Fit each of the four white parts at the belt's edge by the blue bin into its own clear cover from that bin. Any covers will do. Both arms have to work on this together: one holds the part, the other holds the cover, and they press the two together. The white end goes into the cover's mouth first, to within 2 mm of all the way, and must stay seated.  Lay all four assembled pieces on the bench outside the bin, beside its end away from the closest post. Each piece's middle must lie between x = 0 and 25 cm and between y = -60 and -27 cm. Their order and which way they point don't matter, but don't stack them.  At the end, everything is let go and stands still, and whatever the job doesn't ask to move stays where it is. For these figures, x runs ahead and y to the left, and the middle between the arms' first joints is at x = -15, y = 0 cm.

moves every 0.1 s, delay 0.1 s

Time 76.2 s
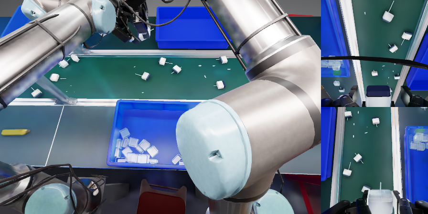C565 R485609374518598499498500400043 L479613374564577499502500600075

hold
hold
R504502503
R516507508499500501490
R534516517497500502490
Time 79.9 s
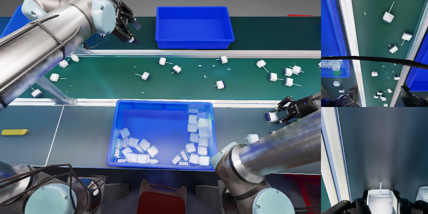C565 R636690320458591500498499400043 L479613374564577499502500600075

hold
hold
hold
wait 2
R500500500500500499519 L500500500485483500500
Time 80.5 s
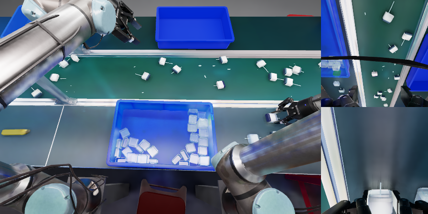C565 R636691320457590501498500400043 L479613374564577499502500600075

R500500500500500500519 L500500500470465500500
R500500500500500500519 L500500500456448500500
R499500500500500500519 L500500500447437501500
R499500500500500500516 L500500500457449501500
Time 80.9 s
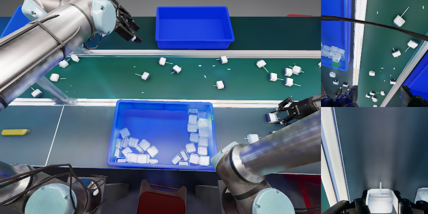C565 R636691320457591501498500400054 L479613374564577499479520596075

L500500500470464501500
L500500500482479500500
L500500500491489500500
R500493500 L500500500496495500500
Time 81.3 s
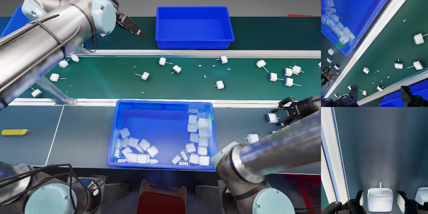C565 R636691320457590501498500400062 L479613374564577498449544574075

R500487500 L500500500498497500500
R500470500
R501454501
R501459501
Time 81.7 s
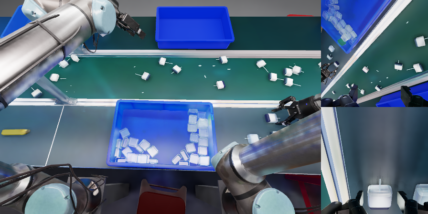C565 R635688319457590501498500400062 L479613374564577499446547570075

R501469501
R501481500
R501490500
R501496500
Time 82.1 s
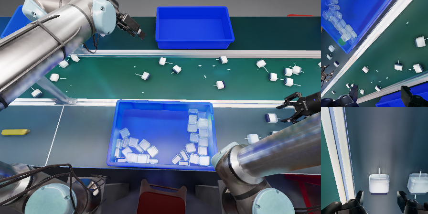C565 R635679320457590501498500400062 L479614374564577499446547570075

hold
R501503500
R500504500
R500504500
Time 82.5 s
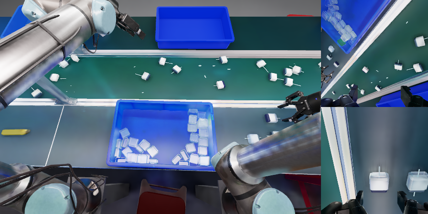C565 R636678320458591501498500400062 L479613374564577499446546570075

R500504500
R499503499
R499502499
hold
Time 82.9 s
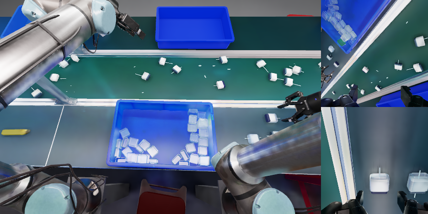C565 R636678320458591501498500400062 L479613374564577499446546570075

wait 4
L502501500
L508507497498499502500
L517515494495498504500
L528526489491496508500
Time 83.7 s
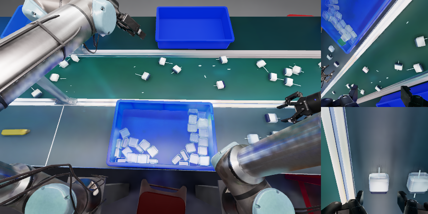C565 R635679319457590501498500400062 L479613374564577499446546570075

L539538483488493511500
L548548476485491515500
L556557470484489518500
L562563464484487521500
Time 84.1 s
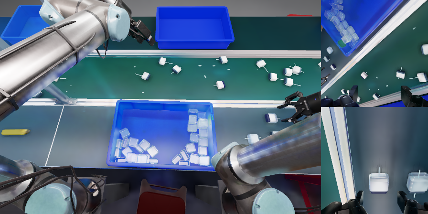C565 R636679319457590501498500400062 L488621370557582495438548563075

L567567458484485523500
L569570452486483525500
L569571447488482526500
L567571443491481527500
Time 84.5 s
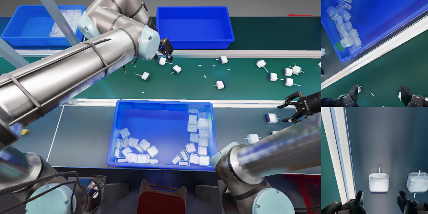C565 R636678320457591501498500400062 L503636361543590489423542548075

L563569440495480527500
L559565439498480526500
L554561440501481524500
L549555442504482522500
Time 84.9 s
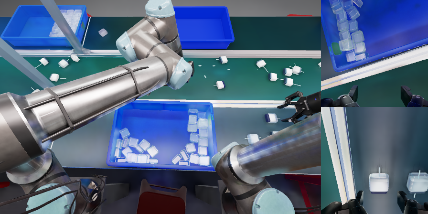C565 R636678320458591501498500400062 L519652347523597489409526533075

L543549446505484520500
L537543451506485517500
L530536457507487514500
L523529465506490511500
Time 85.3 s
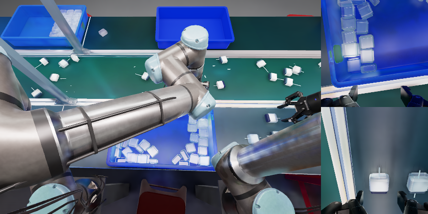C565 R636678320458591501498500400062 L530664333508600495402509520075

L516522475505493508500
L510515484503496505500
L505509491502497503500
L502506495
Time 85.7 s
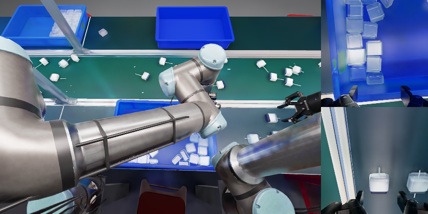C565 R636678320458591501498500400062 L535669327501600499401501513075

L501504497
L500503499
L499503499
L499503500
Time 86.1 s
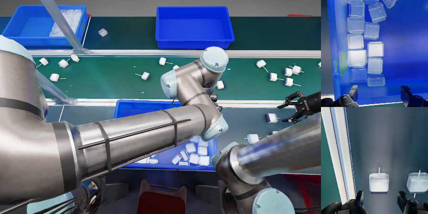C565 R636678320458591501498500400062 L535670326500600500401500512075

L499502500
hold
hold
hold
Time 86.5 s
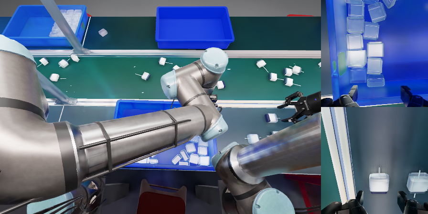C565 R636679320458591501498500400062 L535670326500600500401500512075

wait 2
R498501505499499499500
R492503517498498497500
R481506535496497493500
R468510557496495489500
R451513576496494485500
R432515592497493482500
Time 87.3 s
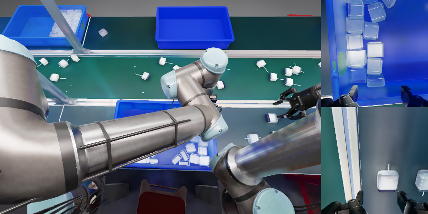C565 R632680327462592497500497400062 L535670326500600500401500512075

R414515601499493480500
R428511580500495484500
R416510579502495485500
R408509575504496486500
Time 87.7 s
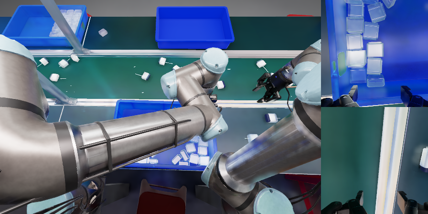C565 R615684348476597493505495400062 L535670326500600500401500512075

R401509572506496486500
R403507563506496488500
R420505548506497491500
R445503531504498494500
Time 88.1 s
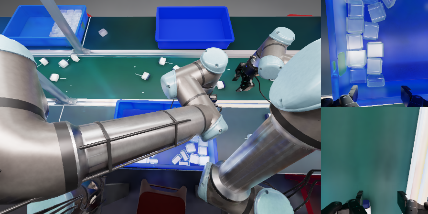C565 R593686365487599496508497400062 L535670326500600500401500512075

R467501518503499497500
R483500510
R492500506
R496500504
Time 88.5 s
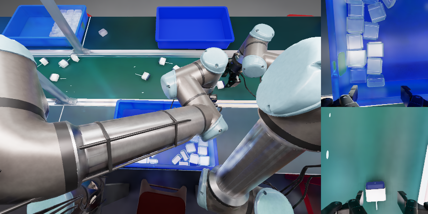C565 R583687371491600499509499400062 L535670326500600500401500512075

R499500502
R499499502
hold
hold
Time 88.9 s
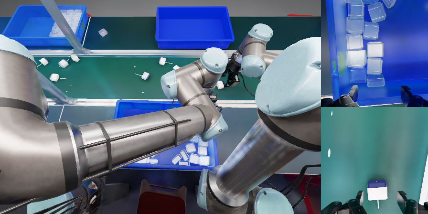C565 R582687371491600499509500400062 L535670326500600500401500512075

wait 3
R503503500500499500500 L501506500500499500486
R506506501500497500500 L502512501500498500486
R508510502500496500500 L502518501500497500486
R510512503500495500500 L502524501500497500490
